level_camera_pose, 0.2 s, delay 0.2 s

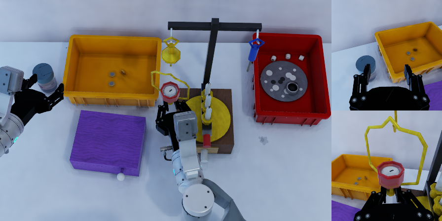R 10 919 481, -20 12 97, 98 0 20, 17. L -277 921 523, 33 38 86, 93 1 -36, 64. Camera 1056, 0 90 44, 100 0 0
R503730370480512597598500520017 L431730381533538586593501464064

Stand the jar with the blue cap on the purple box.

R503730370480512597598500521000 L422737383533542585593500464064
